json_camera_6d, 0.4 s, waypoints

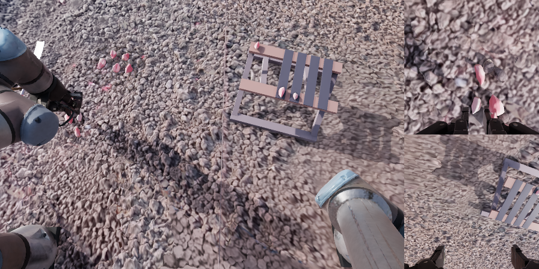R 519 -190 445, -5 -14 99, -100 4 -4, 87. L -418 -77 769, -1 34 94, -99 14 -6, 21. Camera 764, 1 -34 -94
{"right": {"position": [0.519, -0.190, 0.445], "rotation": [0.033, 0.989, 0.142, -0.998, 0.039, -0.042], "gripper": 0.087}, "left": {"position": [-0.418, -0.077, 0.769], "rotation": [0.150, 0.930, -0.336, -0.989, 0.137, -0.063], "gripper": 0.021}}

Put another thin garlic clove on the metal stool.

{"right": {"position": [0.519, -0.191, 0.445], "rotation": [0.033, 0.989, 0.142, -0.998, 0.039, -0.042], "gripper": 0.088}, "left": {"position": [-0.419, -0.063, 0.808], "rotation": [0.147, 0.928, -0.342, -0.989, 0.134, -0.063], "gripper": 0.025}}
